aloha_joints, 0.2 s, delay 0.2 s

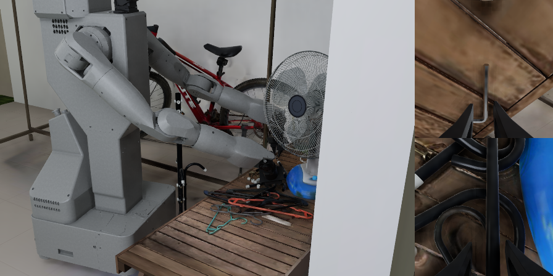R joints -47 6 60 27 11 5 46, 671 205 28, 8 63 -77, 96 16 23, 32. L joints 33 40 -31 -42 -40 10 70, 604 573 12, -4 8 -100, -93 -36 1, 20. Camera 996 -1599 904, -32 88 -34, 94 34 0
[0.573, 0.696, -0.541, -0.736, -0.691, 0.172, 1.223, 0.22, -0.821, 0.102, 1.052, 0.471, 0.196, 0.089, 0.807, 0.36]

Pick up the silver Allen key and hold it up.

[0.573, 0.697, -0.540, -0.734, -0.690, 0.170, 1.223, 0.00, -0.822, 0.102, 1.054, 0.470, 0.193, 0.089, 0.806, 0.00]
